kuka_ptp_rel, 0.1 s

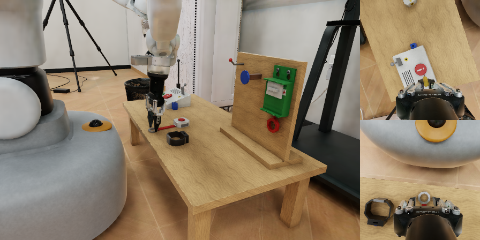R joints 20 78 -92 85 -9 22 -57, 378 -5 236, -14 -1 -99, -11 99 0, 43. L joints -42 -37 100 -94 -15 16 51, 514 298 357, 18 -4 -98, -93 31 -19, 13. Camera 162 -740 559, 37 85 -36, 92 -40 0

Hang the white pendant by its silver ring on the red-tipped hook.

R: PTP_REL {A1 0.04, A2 -0.04, A3 0.00, A4 0.10, A5 0.01, A6 -0.10, A7 -0.04}
R: GRIP(21.1)
L: PTP_REL {A1 2.01, A2 -3.20, A3 -2.76, A4 2.96, A5 -0.99, A6 0.74, A7 3.06}
L: GRIP(0.0)
